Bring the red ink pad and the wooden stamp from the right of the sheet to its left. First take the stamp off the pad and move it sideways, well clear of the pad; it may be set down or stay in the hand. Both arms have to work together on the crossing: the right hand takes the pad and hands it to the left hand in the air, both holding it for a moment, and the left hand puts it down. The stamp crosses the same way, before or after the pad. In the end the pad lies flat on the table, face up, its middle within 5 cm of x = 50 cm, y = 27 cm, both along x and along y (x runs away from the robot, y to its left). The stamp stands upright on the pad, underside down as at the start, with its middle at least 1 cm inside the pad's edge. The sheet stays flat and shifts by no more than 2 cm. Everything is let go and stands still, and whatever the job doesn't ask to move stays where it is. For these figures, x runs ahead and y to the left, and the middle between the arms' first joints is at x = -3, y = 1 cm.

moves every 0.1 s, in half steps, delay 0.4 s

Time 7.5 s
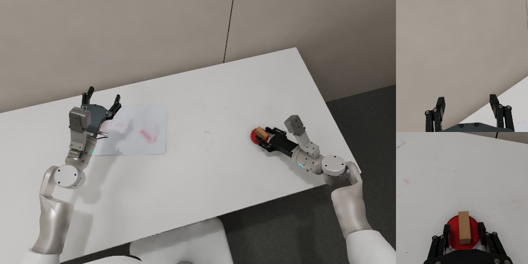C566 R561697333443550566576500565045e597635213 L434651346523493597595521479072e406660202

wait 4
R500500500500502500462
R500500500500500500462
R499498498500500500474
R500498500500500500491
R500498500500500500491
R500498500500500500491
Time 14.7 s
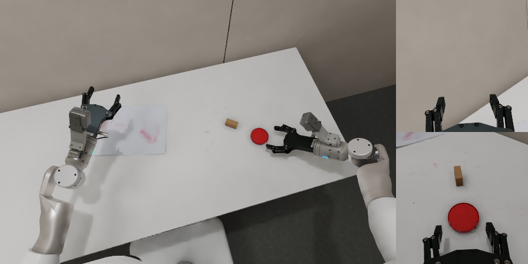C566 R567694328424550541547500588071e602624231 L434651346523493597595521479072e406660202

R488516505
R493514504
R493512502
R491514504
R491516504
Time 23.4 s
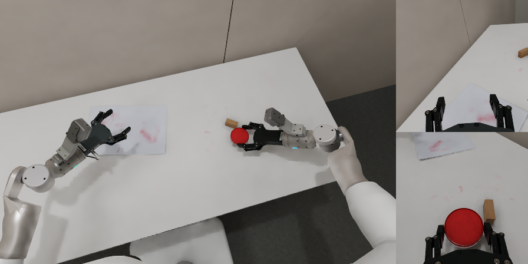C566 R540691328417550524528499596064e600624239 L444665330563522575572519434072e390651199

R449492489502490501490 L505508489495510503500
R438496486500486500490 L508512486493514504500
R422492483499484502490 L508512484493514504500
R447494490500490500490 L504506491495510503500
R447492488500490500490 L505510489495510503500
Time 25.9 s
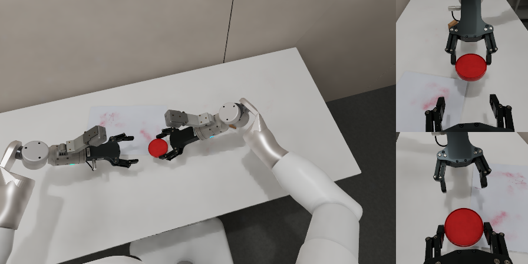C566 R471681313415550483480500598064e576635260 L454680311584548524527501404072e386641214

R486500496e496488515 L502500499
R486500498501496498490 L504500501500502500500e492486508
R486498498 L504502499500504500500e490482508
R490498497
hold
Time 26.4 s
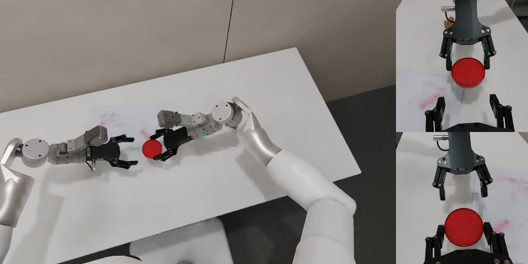C566 R467681312415550481478499597064e574635262 L453681310584550521525500403072e385639216

hold
hold
L514496502
L524496504
L530496504
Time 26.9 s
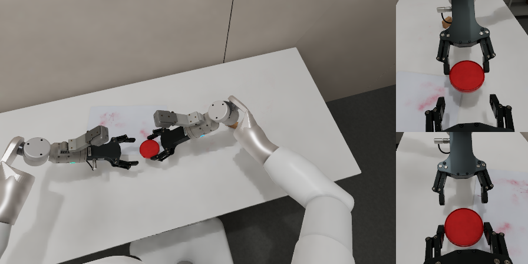C566 R465681312416550480476499597064e573634264 L454681310584550520523499403072e384637217

L522498502
L518498501
L516498502
L518498503e498492508
L518498503e498490508
L516500502
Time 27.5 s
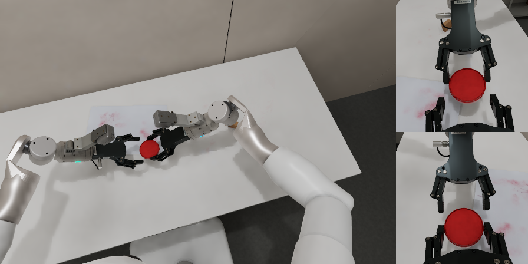C566 R465681312416550480476499597064e573634264 L458681310584550520523500403072e385638218

L512500501
L508498500
hold
hold
hold
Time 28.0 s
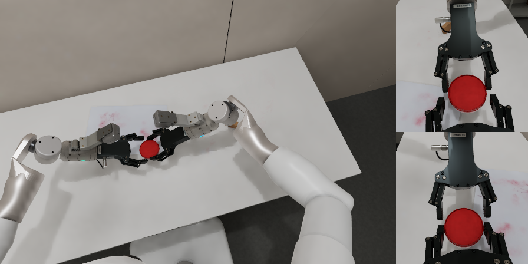C566 R465681312416550480476499597064e573634264 L462680311584550520523500403072e385637220

L502500501500500500481
L502500501500500500481
L502500501500500500487
L500500500500500500492
L500500500500500500492
L500500500500500500492
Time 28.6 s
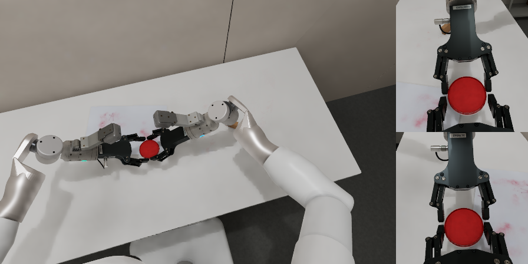C566 R465681312416550480476499597064e573634264 L462680311584550520523500403064e385637220

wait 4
R500500500500498500514
R500500500500498500509
R500500500500500500507
R504504501
R504502501
hold
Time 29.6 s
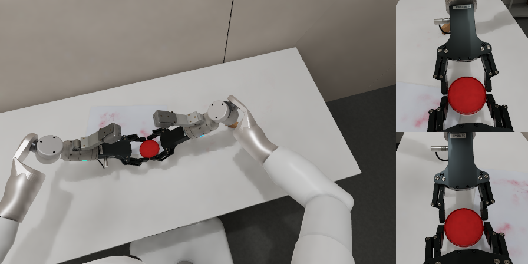C566 R465681312416550479476499597068e573634264 L462680311584550520523500403062e385637220

hold
R519500505 L481500495
R539500510 L461500490
R557502517500504500500 L438502494500494500490
R568504518500508500500 L426506497500490500490
R568504518500510500500 L424508497499488502490
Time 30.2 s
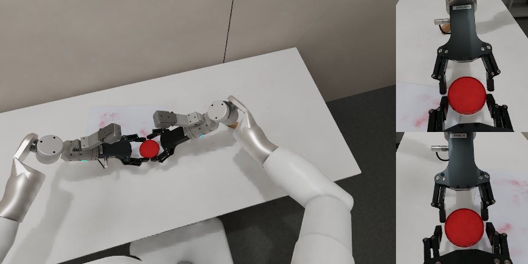C566 R465681312416550479476499597072e573634264 L462680311584550520523500403062e385637219

R564504515500512500500 L425510501499486502490
R564504515499516502500 L426510507500482500490
R570506517499518502500e546476473 L423512511500480500490
R545504510500512500500e531478485 L447510505500486500490
R545508508499510498500 L447510505500486500490
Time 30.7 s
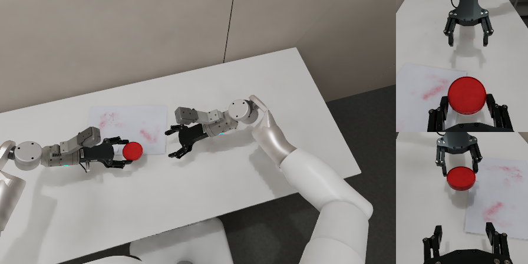C566 R482682316415550485482499598072e582630260 L445681309583550526530500404062e380635213

R554506508498514499500 L436510508500482500490
R572510517500520500500 L419512510500478500490
R545504510500512500500 L447508505500486500490
R545506510500510500500 L447510505500486500490
R556504515499514502500 L436510508500484500490
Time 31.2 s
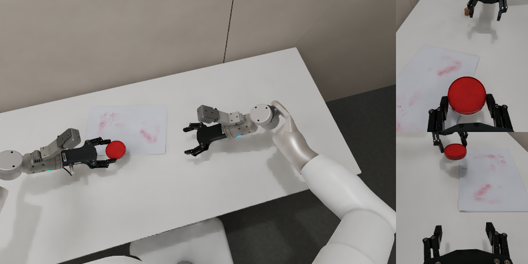C566 R494683319414550495493499600072e589627255 L432683311579550536541500409062e377633208

R573508519500520500500 L417514507499480502490
R546506512500514500500 L445508504500486500490
R547506510500512500500 L447508505500486500490
R557504513500514500500 L436510508500482500490
R575508520501520498500 L419512510499478502490
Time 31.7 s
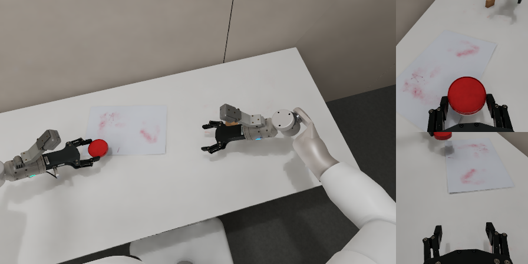C566 R509684323413550506507499600072e596623249 L417685313573550547554500416062e375632203

R546506512500512500500 L445508504500486500490
R546510512498512499500 L448510503500488500490
R557508519500516500500 L439516504500486500490
R574510524500520500500 L426520507500482500490
R546506514500512500500 L451512506500488500490
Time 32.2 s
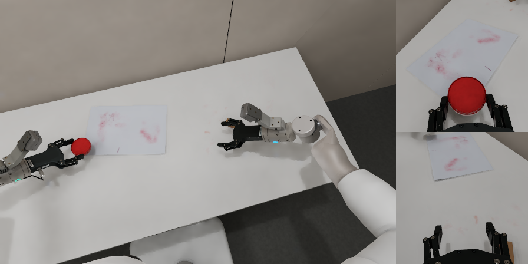C566 R523686327415550517519499598072e600619244 L402688315566550557565500424062e373631200

R532512521500508500500 L470520502500492500490
R527514532500508500500 L479526503
R526516534500510500500 L477530500
R522512527500508500500 L481524501498498499490
R517510521 L485518502
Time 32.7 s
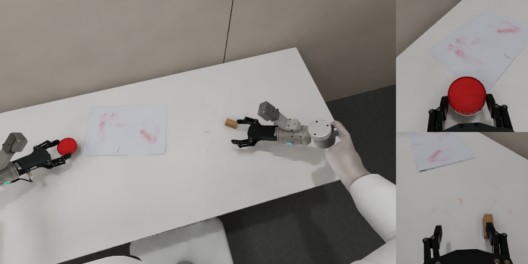C566 R536688331417550527530500595072e602617242 L389691316559550563573500432062e374631200

R511506513500504500500 L490512499
R505504512 L492512500
R503506511 L494514500
R503506513500502500500 L496514501
R505508514 L494514498
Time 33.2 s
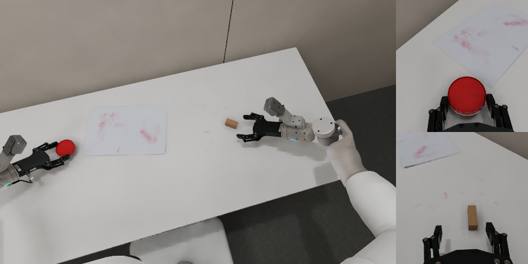C566 R541691337419550531536500593072e599620244 L385697316558550564574499433062e375633203

R505508512500502500500 L494516498
R504506509 L494514498
R501504504 L498506499
hold
hold
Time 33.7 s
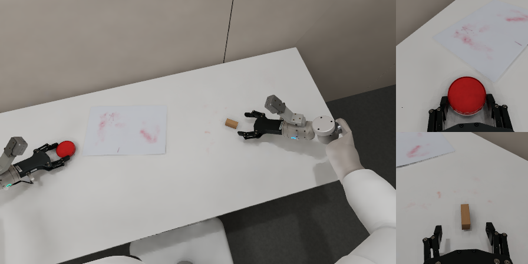C566 R543692340420550533538500593072e598622246 L384700316558550564574500433062e377634205

hold
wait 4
R493508502500500500473 L498500499500498500514
R488514505500500500473 L498500499500498500512
R481522508500500500482 L499496498500498500509
R481526509 L498492499
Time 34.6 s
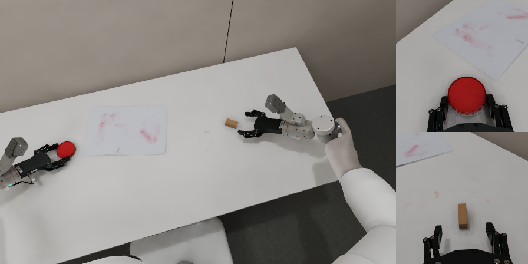C566 R543693341420550533538500592072e597623246 L384701316558550564574500433062e377635206

R481524509 L495478497
R485518509 L491470494
R490512508 L489468493
R493510504 L493476494
R495508505 L497480497
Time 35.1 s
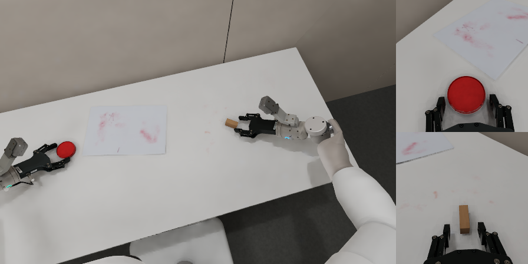C566 R539697342420550533538500593046e594626248 L383700316558550564575499434072e376634204

R497506503 L497484497
R497504503 L497484497
R497504503 L497484497
R495504503 L497484497
R498504501 L496486499
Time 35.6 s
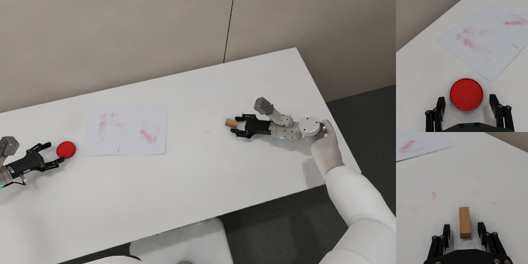C566 R537700343420550533538500593046e591628250 L382694314558550565575499434072e374632201

L496492499
L498496499
hold
hold
hold
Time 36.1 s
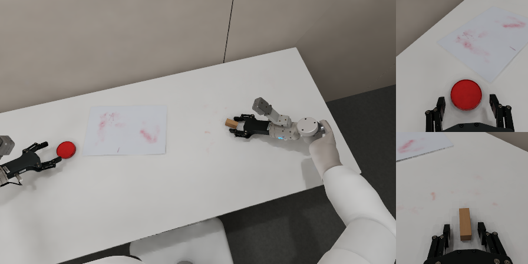C566 R536701343420550533538500593046e591629250 L381691313557550565575499434072e373630199

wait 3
R500500500500500500461 L499500502500500500474
R500500500500500500461 L499500502500500500474
R500500500500500500473 L500500500500500500482
R500500500500500500492
R500500500500500500491
R500500500500500500491
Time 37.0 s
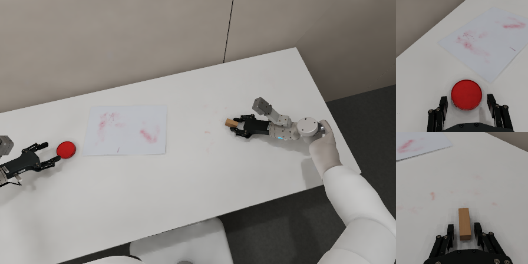C566 R536701344420550533538499593025e591629250 L381691313557550565575500434057e373630199

hold
R490484497 L519498499500506500500
R483466493 L538494498500510500500
R468448487500496500490 L559492497500514500500
R458442480502494501490 L569492496500518500500
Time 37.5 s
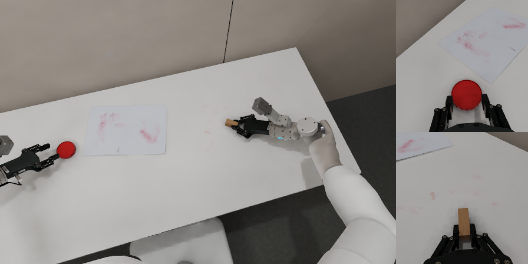C566 R536701344420550533538499593016e591628250 L381691314557550565575500434046e373630199

R455444482501494502490 L566494495500516500500
R450460477499488502490 L567492495500516500500
R439470471500484500490 L572490494500518500500
R434474468502480501490 L578490494500520500500
R432482468502478501490 L578490496500520500500
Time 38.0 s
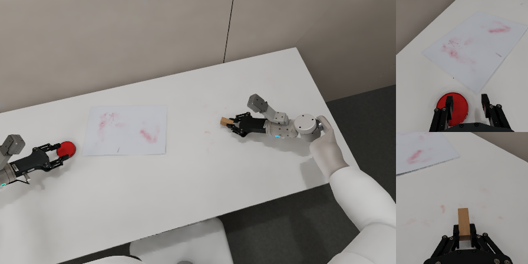C566 R529692341420550531536499593016e595624248 L392689313564550559568500427046e373630200

R430488467500478500490 L576490495501520498500
R428488466499476502490 L576488495501518498500
R456490480499486502490 L547492496500512500500
R457492482500486500490 L549492496502512501500
R446492475500482500490 L559492495500516500500
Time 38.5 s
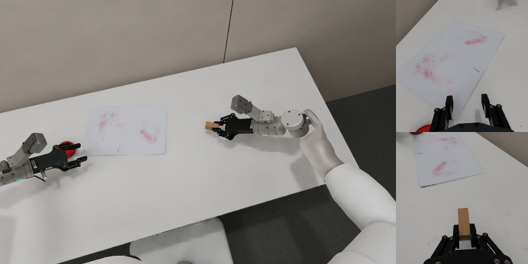C566 R515687333416550519522499598016e595623249 L410687311572550548556499417046e374631202

R428488466499476502490 L578490494500520500500
R456492480500486500490 L548492498500512500500
R458492480500486500490 L549492496500512500500
R447492474500480500490 L559492495500514500500
R430490467501476502490 L578488494501518498500
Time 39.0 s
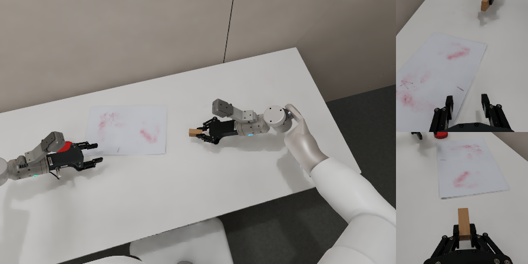C566 R501685327414550505505500600016e591626253 L424685310578550538545499410046e375633205

R459492483502488501490 L549494496500512500500
R459494483500488500490 L546494498500512500500
R446492475500482500490 L559492497500514500500
R433490470500480500490 L571490498501516498500
R463494484500490500490 L544494497502510501500
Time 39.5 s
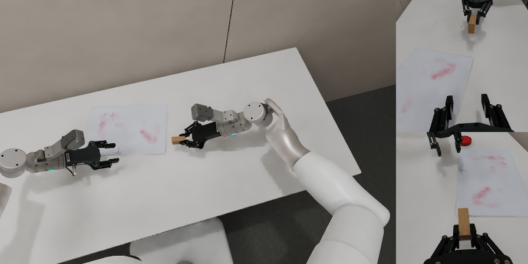C566 R488684320414550491490499599016e584629258 L438683309582550529534499406046e378634210

R468496489500494500490 L534498503e502492515
R466498489 L536500505500502500500e502492517
R462496488 L536498503
R472496490500496500490 L530498504
R475496491 L524500502
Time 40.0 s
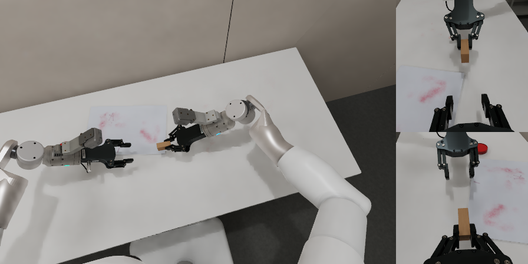C566 R476683315415550482478499598016e578631263 L450682309584550522525500403046e381635215

R481498495 L522500504
R485500496 L518500503
R485496496e497492510 L516500502
R485496496e497490510 L516500502
R486496496 L518500503
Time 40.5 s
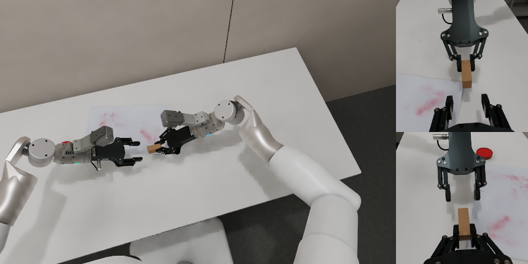C566 R469683313416550479476499597016e575632264 L457681310584550521524500403046e382635218

R488498497 L514500504
R492496498 L508500502
R498498499
hold
hold
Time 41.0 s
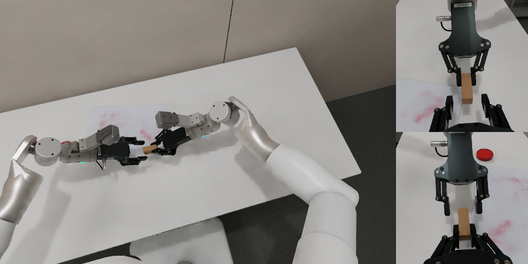C566 R466683312416550479476499597017e574631266 L461681311584550521524500403046e384636219

L500500500500502500461
L500500500500502500461
L500500500500502500473
L500500500500500500492
L500500500500500500492
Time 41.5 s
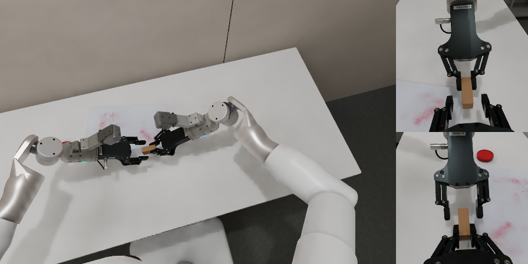C566 R465683312416550479476499597017e574631266 L462681311584550521524500403040e384636220

L500500500500500500492
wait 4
R501498498500500500540
R500498500500500500540 L498500499
R505500503500500500540 L496500499
R509502504500500500529 L494500498
R532500511500502500516 L475500493
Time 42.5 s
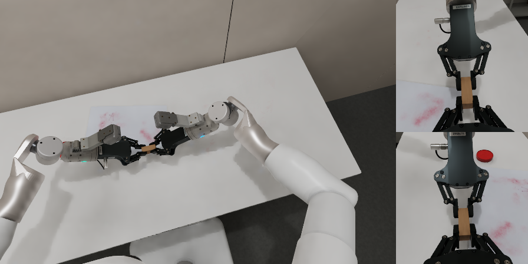C566 R465682312416550479476499597024e574631266 L462681311584550520523500403016e384636220

R557500519500504500507 L456500488
R569494527501514498500 L436502493500494500490
R569484529500520500500 L430502498500490500490
R564480525500522500500 L430502500500488500490
R556482523500522500500 L429504504500484500490
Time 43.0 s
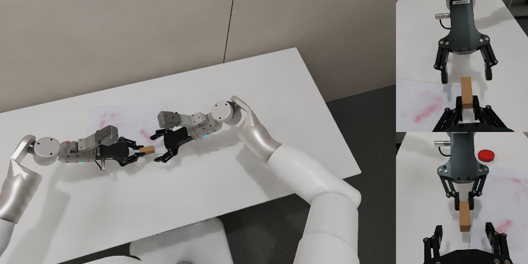C566 R469682312416550479475499597071e576630265 L459681310584550520523500403016e383635219

R553480520500522500500 L426506507500482500490
R552480522501524498500 L423506509500480500490
R539484517502518499500 L423504509500480500490
R527490509502512501500 L423506509500480500490
R523492508500510500500 L423506509500480500490
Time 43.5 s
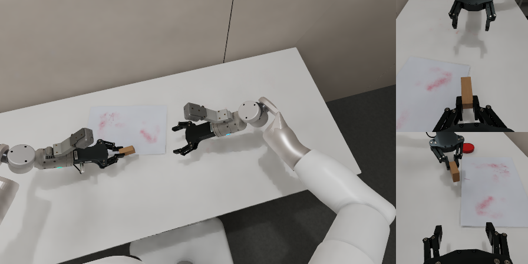C566 R486678319413549495494500600071e588625257 L440682310582550529534500406016e377632211

R514494508500506500500 L425506509500480500490
R505496505 L423506509500480500490
L423506509500478500490
L423506509500478500490
L424504507500480500490
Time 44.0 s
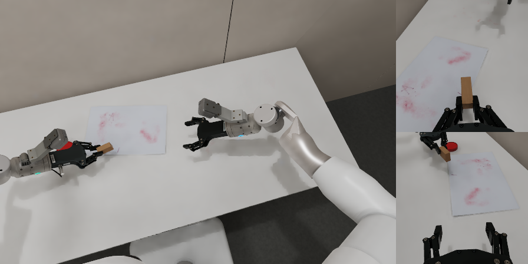C566 R493675321413550504505500600071e594621252 L423684312576550542548500412016e374630205

L423504509500480500490
L421506508500480500490
L423510509500480500490
L430510508499482502490
L457504505500488500490
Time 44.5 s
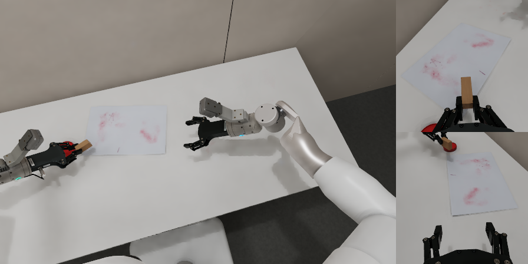C566 R493675322413550505505500600071e594621252 L404685314568550554563499422016e372629201

L470514502500494500490
L475524502500496500490
L477526502
L483520502500496500490
L487516503
